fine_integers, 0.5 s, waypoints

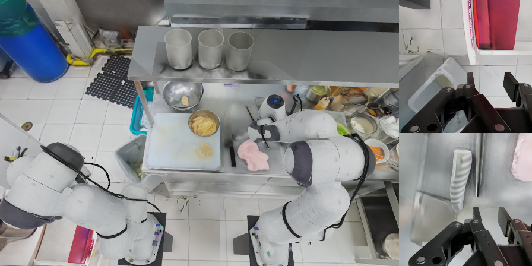R 532 -286 108, 22 -9 -97, -36 92 -16, 29. L 168 620 6, 0 0 -100, 0 100 0, 43. Camera -97 39 1218, 46 1 -89, 3 -100 1
53189,-28577,10840,-5732,28831,-1924,2873,16772,62000,645,-7,-31396,17,4320

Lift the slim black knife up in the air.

55118,-29476,1742,-5379,28952,-1525,2845,16794,62008,631,-30,-31402,32,4356
